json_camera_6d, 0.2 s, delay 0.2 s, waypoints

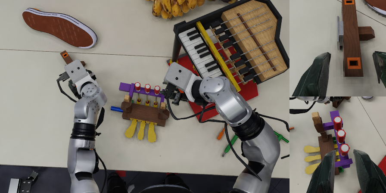R 53 -23 779, -69 -6 72, 38 -88 29, 24. L -217 -64 947, -45 -41 79, 82 -54 18, 51. Camera 933, 0 -31 -95
{"right": {"position": [0.053, -0.023, 0.779], "rotation": [-0.610, -0.478, -0.632, 0.381, -0.876, 0.294], "gripper": 0.024}, "left": {"position": [-0.217, -0.064, 0.947], "rotation": [-0.352, -0.736, -0.579, 0.823, -0.538, 0.183], "gripper": 0.051}}

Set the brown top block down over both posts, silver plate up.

{"right": {"position": [0.053, -0.023, 0.779], "rotation": [-0.610, -0.477, -0.632, 0.382, -0.876, 0.293], "gripper": 0.023}, "left": {"position": [-0.220, -0.067, 0.961], "rotation": [-0.351, -0.737, -0.578, 0.826, -0.534, 0.179], "gripper": 0.052}}
